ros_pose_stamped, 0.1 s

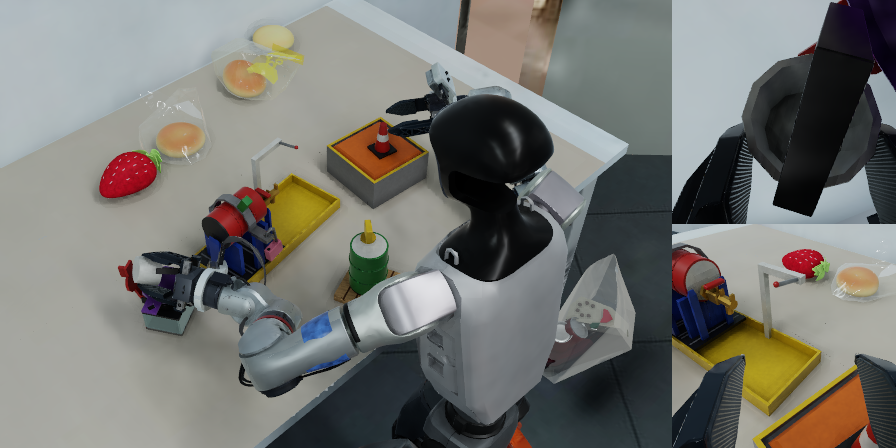R 355 -183 180, 63 76 -16, 77 -64 -2, 50. L 389 306 129, 88 46 -4, -29 49 -82, 44. Camera -424 649 1089, 52 -47 -72, -67 -74 0
right_pose: {position: {x: 0.3555, y: -0.1830, z: 0.1802}, orientation: {x: -0.693, y: -0.314, z: -0.584, w: 0.282}}
right_gripper: {position: 0.0499}
left_pose: {position: {x: 0.3890, y: 0.3056, z: 0.1292}, orientation: {x: -0.479, y: 0.539, z: -0.167, w: 0.673}}
left_gripper: {position: 0.0441}

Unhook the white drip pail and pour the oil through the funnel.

right_pose: {position: {x: 0.3555, y: -0.1827, z: 0.1802}, orientation: {x: -0.693, y: -0.314, z: -0.584, w: 0.282}}
left_pose: {position: {x: 0.3907, y: 0.3047, z: 0.1316}, orientation: {x: -0.477, y: 0.536, z: -0.170, w: 0.675}}
left_gripper: {position: 0.0336}
